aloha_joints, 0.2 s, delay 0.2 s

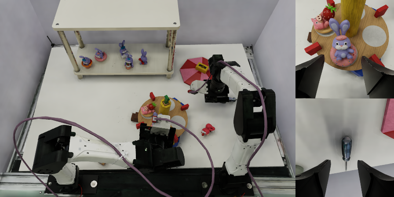R joints 5 109 80 -54 8 -84, 382 -332 66, 16 -13 -98, 99 -1 16, 50. L joints -86 96 65 -32 -67 -58, 172 -30 140, 93 -11 -35, -13 -99 -4, 69. Camera -178 -6 942, 53 1 -85, 1 -100 -1
[-1.494, 1.667, 1.132, -0.553, -1.167, -1.010, 0.83, 0.091, 1.896, 1.405, -0.937, 0.140, -1.471, 0.60]

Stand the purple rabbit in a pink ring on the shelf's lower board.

[-1.351, 1.688, 1.065, -0.237, -1.077, -0.763, 0.85, 0.091, 1.896, 1.405, -0.937, 0.140, -1.471, 0.60]
